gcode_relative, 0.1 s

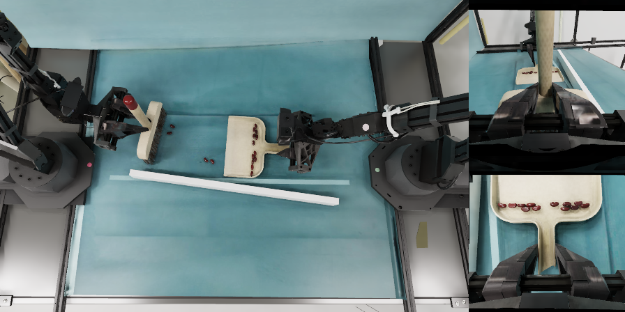R 64 -129 19, 3 52 -85, 100 -7 0, 25. L 94 216 112, -18 -98 9, -98 19 0, 18. Camera -162 14 795, 25 -2 -97, 1 -100 3

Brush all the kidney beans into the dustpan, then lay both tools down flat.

T1 G91 G1 X0.0 Y0.0 Z0.0 A0.0 B0.0 C0.0 S0.0
T2 G91 G1 X0.0 Y0.0 Z0.0 A0.0 B0.0 C0.0 S0.0
